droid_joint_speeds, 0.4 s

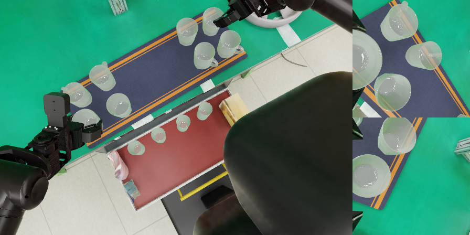R joints -36 -52 41 -96 -56 59 4, 537 -272 121, 49 30 -82, 52 -86 0, 95. L joints -10 79 -32 -122 72 43 6, 401 293 122, 47 -32 -82, -56 -83 0, 80. Camera 156 105 828, 17 -9 -98, -47 -89 0

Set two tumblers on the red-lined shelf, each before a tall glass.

[0.05, 0.16, -0.04, 0.15, -0.03, -0.02, -0.20, 0.11, 0.00, 0.00, 0.00, 0.00, 0.00, 0.00, 0.00, 0.37]
